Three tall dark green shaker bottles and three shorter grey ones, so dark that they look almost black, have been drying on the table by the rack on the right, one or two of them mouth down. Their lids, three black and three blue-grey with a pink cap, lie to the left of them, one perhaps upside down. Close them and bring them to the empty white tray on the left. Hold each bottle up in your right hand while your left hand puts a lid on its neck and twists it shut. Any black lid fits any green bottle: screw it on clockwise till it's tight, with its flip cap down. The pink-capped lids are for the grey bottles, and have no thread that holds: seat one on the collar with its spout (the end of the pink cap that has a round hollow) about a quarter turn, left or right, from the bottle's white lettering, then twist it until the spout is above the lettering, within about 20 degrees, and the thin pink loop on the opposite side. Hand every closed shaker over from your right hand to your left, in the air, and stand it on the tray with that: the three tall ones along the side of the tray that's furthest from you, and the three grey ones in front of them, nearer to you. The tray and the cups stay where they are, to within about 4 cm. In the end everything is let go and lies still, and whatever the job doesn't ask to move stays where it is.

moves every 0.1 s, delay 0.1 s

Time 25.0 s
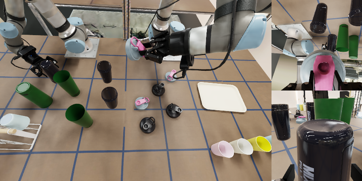C559 R377653370585525454453500412088 L510575345421551534471518406033

hold
hold
R499499500500500500460
R499499500500500500460
R499499500500500501460
hold
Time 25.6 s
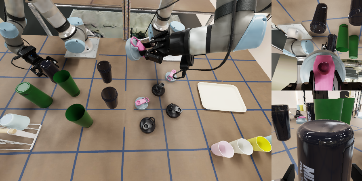C559 R377653370585525454453500412083 L510575345421551534471518406033

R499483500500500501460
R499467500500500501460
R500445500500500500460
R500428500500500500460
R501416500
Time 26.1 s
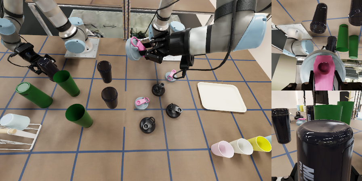C559 R376646370585526454453500412074 L510575345421551534471518406033

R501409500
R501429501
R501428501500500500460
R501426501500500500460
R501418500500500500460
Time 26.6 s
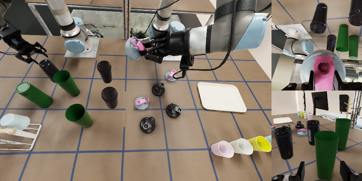C559 R376623370585526454453500412057 L510575345421551534471518406033

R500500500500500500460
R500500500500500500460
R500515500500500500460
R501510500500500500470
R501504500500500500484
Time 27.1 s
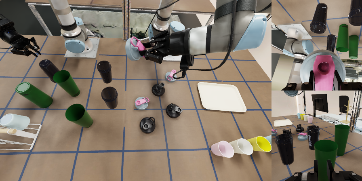C559 R376615370585526454453500412014 L510575345421551534471518406033

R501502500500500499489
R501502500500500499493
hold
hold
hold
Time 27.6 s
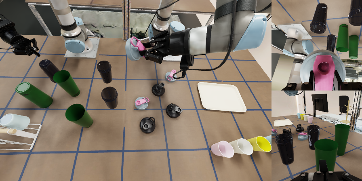C559 R376616370585526454453500412001 L510575345421551534471518406033

hold
hold
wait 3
R500499500500500501540
R500499500500500501540
R500499500500500500540
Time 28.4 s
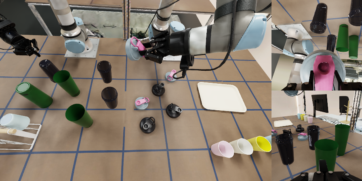C559 R376616370585526454453500412001 L510575345421551534471518406033

R500499500500500500540
R499499500500500500540
R499499500500500500540
R499499500500500500540
R500500500500500500540
